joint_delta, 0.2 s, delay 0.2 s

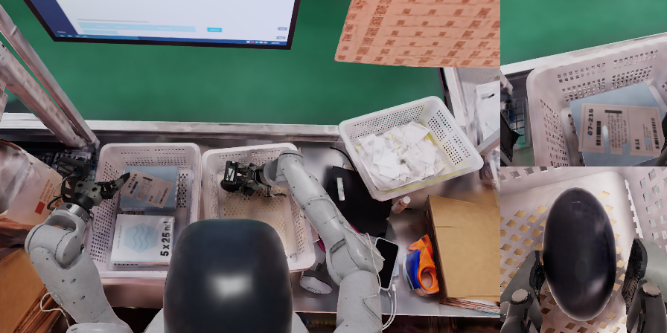R joints -29 -75 32 -56 -55 -51 36, 525 10 55, 11 65 -75, 99 -9 7, 67. L joints 82 -83 -124 -126 50 -32 -62, 460 357 307, 93 -24 -26, -25 -97 0, 121. Camera 42 -32 1259, 41 0 -91, 3 -100 1

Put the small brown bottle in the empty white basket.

R507590514351639549631501
